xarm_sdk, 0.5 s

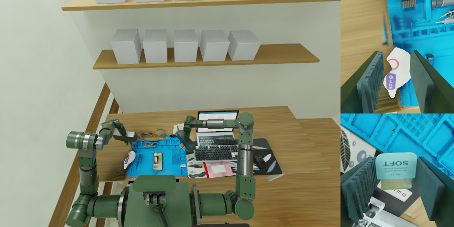R 400 -163 69, 0 0 -100, 81 58 0, 37. L 422 265 127, 1 1 -100, -14 -99 -1, 27. Camera -78 -70 1114, 62 1 -78, -1 -100 -3
right.set_servo_cartesian([399.9, -163.1, 69.3, -180.0, -0.1, 125.4])
right.set_gripper_position(365)
left.set_servo_cartesian([421.9, 265.3, 126.7, -179.6, -0.4, -8.3])
left.set_gripper_position(266)

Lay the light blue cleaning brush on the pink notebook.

right.set_servo_cartesian([381.7, -166.7, 73.1, -180.2, -0.1, 122.4])
right.set_gripper_position(0)
left.set_servo_cartesian([422.1, 265.5, 126.7, -179.5, -0.4, -8.3])
left.set_gripper_position(259)
